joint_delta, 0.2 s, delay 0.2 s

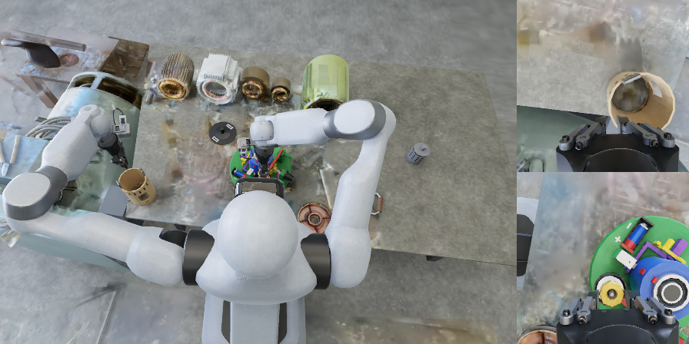R joints 62 81 -106 99 78 -40 -37, 416 -13 164, 1 1 -100, 99 13 2, 37. L joints -79 -20 129 -83 -22 14 69, 424 530 182, 0 0 -100, -97 -24 0, 16. Camera -170 2 1291, 46 0 -89, 2 -100 1

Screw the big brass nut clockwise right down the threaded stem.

R519524476499604479555463
